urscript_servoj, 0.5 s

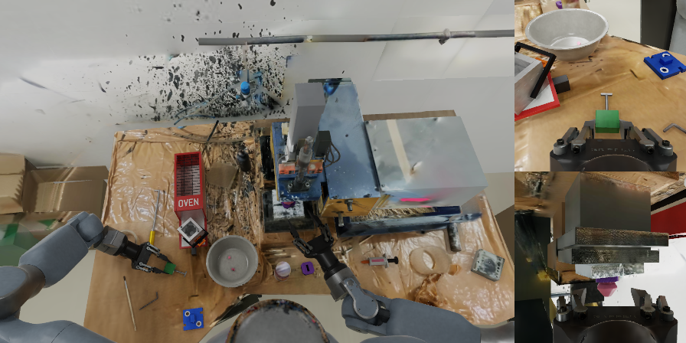R joints -55 12 -29 139 -140 -18 -40, 396 -122 240, 90 42 -9, -42 91 0, 64. L joints 147 25 -71 -76 -45 -40 63, 323 304 15, -26 -68 -69, -94 35 0, 34. Camera 48 24 1187, 47 -3 -88, -5 -100 1
servoj([-0.9632, 0.2071, -0.5126, 2.4257, -2.4416, -0.3161, -0.7032]) # right
rq_move(96) # right
servoj([2.5683, 0.4332, -1.2425, -1.3341, -0.7841, -0.6952, 1.0939]) # left
rq_move(171) # left

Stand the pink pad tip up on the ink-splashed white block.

servoj([2.6323, 0.4182, -1.3329, -1.3262, -0.7623, -0.6769, 1.1155]) # left
rq_move(179) # left
